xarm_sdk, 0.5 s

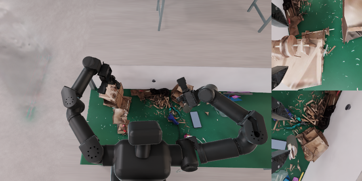R 409 -307 409, 48 -12 -87, 30 -90 30, 67. L 510 213 345, 11 -9 -99, 24 97 -6, 86. Camera -106 33 1394, 49 0 -87, 1 -100 0
right.set_servo_cartesian([408.7, -307.3, 409.1, 161.1, -23.4, 26.3])
right.set_gripper_position(527)
left.set_servo_cartesian([509.9, 212.7, 344.6, -176.6, 7.2, 166.4])
left.set_gripper_position(677)

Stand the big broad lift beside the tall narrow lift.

right.set_gripper_position(526)
left.set_servo_cartesian([511.5, 208.5, 315.5, -176.2, 6.9, 166.5])
left.set_gripper_position(552)
